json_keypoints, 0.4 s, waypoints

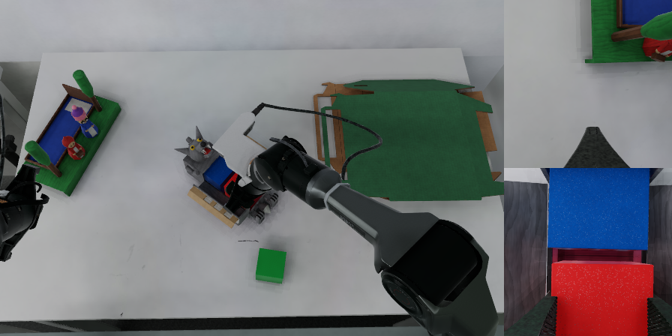R 333 25 53, 22 30 -93, 80 -61 -1, 47. L 253 361 160, 46 10 -88, 85 -33 41, 0. Camera 4 -3 850, 42 1 -91, 0 -100 -1
{"right": {"points": [307.1, -11.2, 164.4, 306.6, 44.8, 53.2, 359.8, 4.3, 52.6]}, "left": {"points": [198.2, 349.5, 266.4, 261.7, 357.8, 164.4, 244.6, 364.4, 156.2]}}

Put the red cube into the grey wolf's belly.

{"right": {"points": [320.6, 9.2, 166.4, 337.9, 51.6, 54.9, 356.2, 37.7, 54.8]}, "left": {"points": [198.5, 350.4, 266.3, 262.4, 358.1, 164.5, 245.5, 364.9, 156.3]}}
